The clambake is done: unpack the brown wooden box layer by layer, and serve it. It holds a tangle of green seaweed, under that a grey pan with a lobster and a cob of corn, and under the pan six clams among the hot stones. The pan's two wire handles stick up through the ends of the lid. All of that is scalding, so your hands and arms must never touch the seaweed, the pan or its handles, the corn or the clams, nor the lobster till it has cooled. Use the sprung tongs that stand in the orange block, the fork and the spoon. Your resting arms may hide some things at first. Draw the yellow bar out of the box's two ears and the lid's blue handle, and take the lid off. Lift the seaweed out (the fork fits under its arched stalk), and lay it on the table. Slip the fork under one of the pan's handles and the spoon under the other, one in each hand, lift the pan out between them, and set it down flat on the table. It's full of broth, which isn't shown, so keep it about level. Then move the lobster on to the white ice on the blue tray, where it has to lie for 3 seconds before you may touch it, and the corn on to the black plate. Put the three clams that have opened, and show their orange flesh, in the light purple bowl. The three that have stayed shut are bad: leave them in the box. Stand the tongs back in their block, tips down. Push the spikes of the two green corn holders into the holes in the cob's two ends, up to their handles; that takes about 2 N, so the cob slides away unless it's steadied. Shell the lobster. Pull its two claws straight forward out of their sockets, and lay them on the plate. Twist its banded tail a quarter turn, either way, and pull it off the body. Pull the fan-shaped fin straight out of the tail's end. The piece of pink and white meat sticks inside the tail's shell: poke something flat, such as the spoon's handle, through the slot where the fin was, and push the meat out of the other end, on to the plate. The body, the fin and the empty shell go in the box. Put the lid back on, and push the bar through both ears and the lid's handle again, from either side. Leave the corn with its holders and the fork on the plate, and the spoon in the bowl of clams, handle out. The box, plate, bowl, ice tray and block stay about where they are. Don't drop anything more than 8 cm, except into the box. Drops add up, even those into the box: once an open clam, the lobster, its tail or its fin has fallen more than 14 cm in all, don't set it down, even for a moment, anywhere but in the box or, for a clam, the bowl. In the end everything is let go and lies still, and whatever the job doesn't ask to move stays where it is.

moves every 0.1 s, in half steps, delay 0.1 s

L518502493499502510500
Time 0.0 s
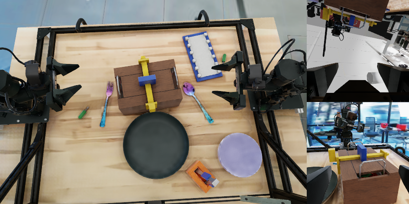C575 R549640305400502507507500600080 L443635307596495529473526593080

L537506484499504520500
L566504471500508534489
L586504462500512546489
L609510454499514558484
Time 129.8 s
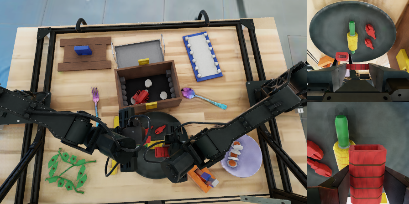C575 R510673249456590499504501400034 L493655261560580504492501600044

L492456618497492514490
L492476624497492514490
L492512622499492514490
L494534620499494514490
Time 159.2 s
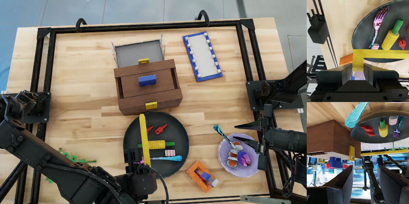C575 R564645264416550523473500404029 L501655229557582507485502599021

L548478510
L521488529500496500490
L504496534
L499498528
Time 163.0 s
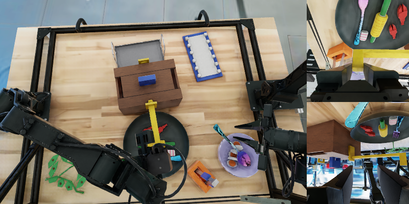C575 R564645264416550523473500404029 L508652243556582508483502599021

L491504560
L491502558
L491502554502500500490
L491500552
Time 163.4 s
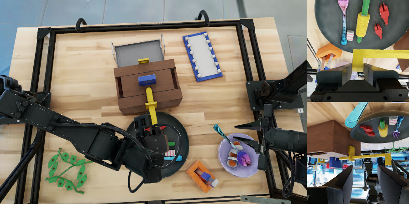C575 R564645264416550523473500404029 L507652254557582509483501599021

L493500550
L491500554
L491500560
L491500562
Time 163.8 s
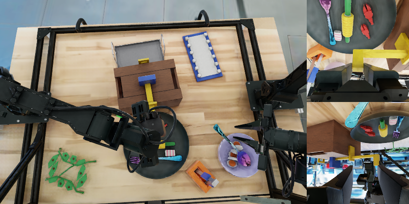C575 R564645264416550523473500404029 L505652265556582509483501599021

L491500562502500500490
L493502552
L494502540
L497500520
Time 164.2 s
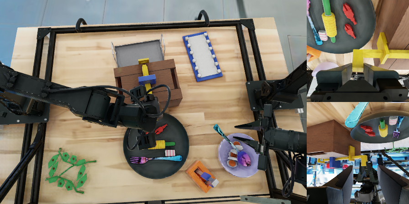C575 R564645264416550523473500404029 L503652277556582510483500599021

L500500506
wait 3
L500498506
L497498512
L497498514
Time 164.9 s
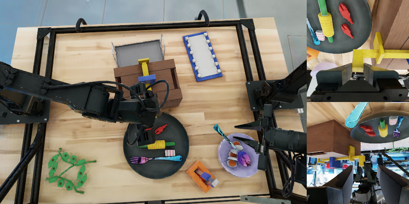C575 R564645264416550523473500404029 L503652278556582509483500599021

L499498516
L497500512
L497500510
L497500512
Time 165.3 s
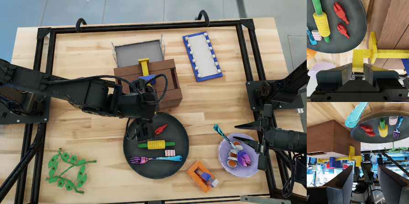C575 R564645264416550523473500404029 L502652281556582509483501599021

L499500514
L500502508
hold
hold
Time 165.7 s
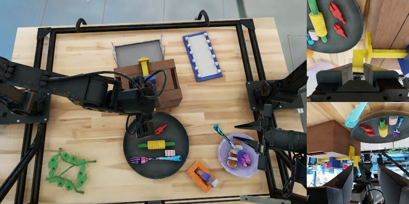C575 R564645264416550523473500404029 L502652283556582509483501599021

hold
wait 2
L498500506
L497500512
L499500514
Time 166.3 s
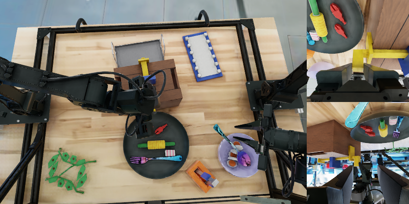C575 R564645264416550523473500404029 L502652284556582509483501599021

L499500510
L500500504
hold
L498502500500500500520
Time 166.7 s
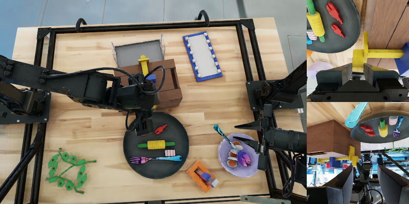C575 R564645264416550523473500404029 L502652285556582509483501599021

L500500500500500500520
L500500500502502500517
hold
hold
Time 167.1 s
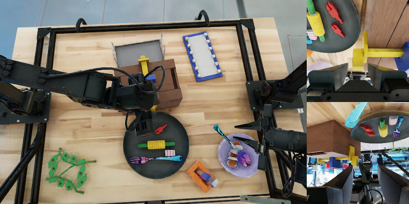C575 R564645264416550523473500404029 L502651285557582509483500599039

hold
hold
L488476499
L478454497
L452436498
